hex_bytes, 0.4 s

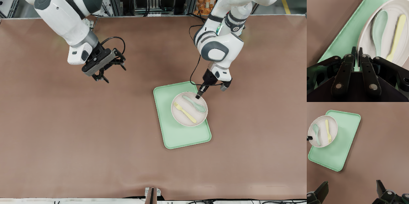R -173 631 349, 37 91 -17, -82 23 -53, 86. L 235 859 340, -30 85 -42, -50 -52 -69, 5. Camera 937, -2 94 34, 100 2 0

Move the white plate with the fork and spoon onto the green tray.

8008008008008008000007EF7BE885800800800FFF
